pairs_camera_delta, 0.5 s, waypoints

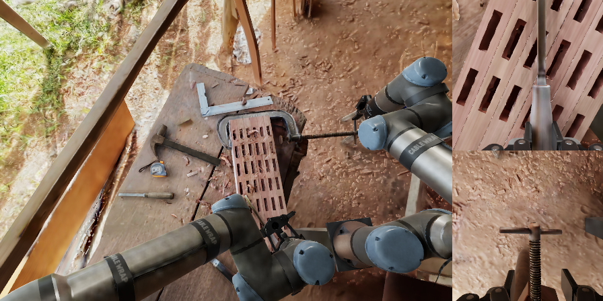R 472 -91 848, 0 31 95, 8 95 -30, 50. L 165 306 738, 0 31 95, 85 -50 16, 22. Camera 897, 0 -31 -95

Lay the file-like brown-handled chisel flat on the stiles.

R: position x=+0 y=+0 z=+0 grip=-1 | L: position x=-1 y=+1 z=+3 rotation rx=+0.0 ry=-0.1 rz=+0.0 grip=-17
